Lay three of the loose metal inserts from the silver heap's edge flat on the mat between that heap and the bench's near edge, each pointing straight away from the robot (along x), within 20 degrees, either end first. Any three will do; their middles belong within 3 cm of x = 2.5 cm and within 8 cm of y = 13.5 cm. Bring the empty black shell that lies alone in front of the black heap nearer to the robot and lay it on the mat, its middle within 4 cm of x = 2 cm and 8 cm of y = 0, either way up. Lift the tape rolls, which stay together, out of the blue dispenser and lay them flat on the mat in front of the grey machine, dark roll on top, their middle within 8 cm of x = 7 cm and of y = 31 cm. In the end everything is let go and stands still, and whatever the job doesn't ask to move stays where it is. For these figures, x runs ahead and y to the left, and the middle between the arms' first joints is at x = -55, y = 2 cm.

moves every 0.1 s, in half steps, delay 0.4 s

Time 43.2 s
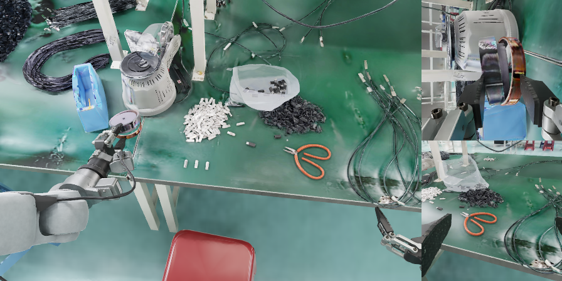C557 R591666317487522597599499513101e583682161 L440691380517535592511592463033e377595274

L498522500503506506490e501518508
L498520500501504506490e499516504
L496514502502502504490
L501512504502504504490
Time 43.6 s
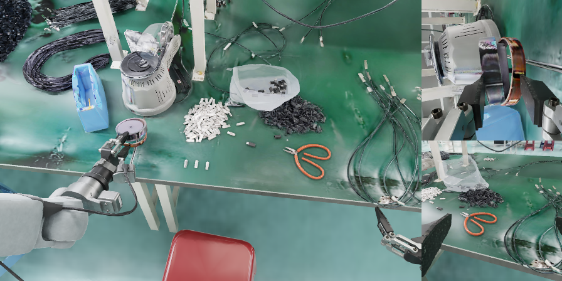C557 R591666317487522597599499513101e583682161 L442698379523534591498594465033e381596279

L500514502
L500514502502504504490
L502508502
hold
